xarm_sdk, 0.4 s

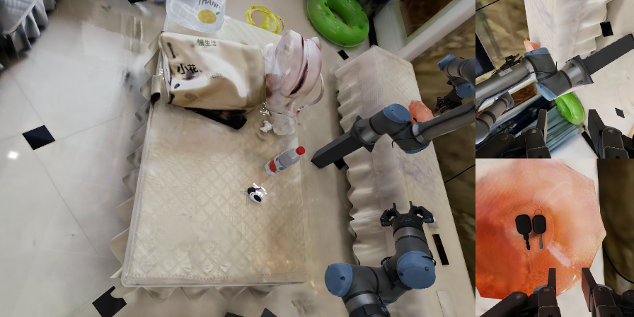R -279 -952 169, -32 -12 -94, -88 -33 34, 26. L -25 45 348, -14 -90 -42, 47 31 -83, 41. Camera 544 692 945, -6 -53 -84, -77 -52 38
right.set_servo_cartesian([-279.3, -952.5, 168.6, 160.1, 0.1, -69.2])
right.set_gripper_position(255)
left.set_servo_cartesian([-25.0, 45.4, 348.1, -116.8, 22.4, 160.1])
left.set_gripper_position(401)

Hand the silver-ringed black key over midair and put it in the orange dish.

finish()
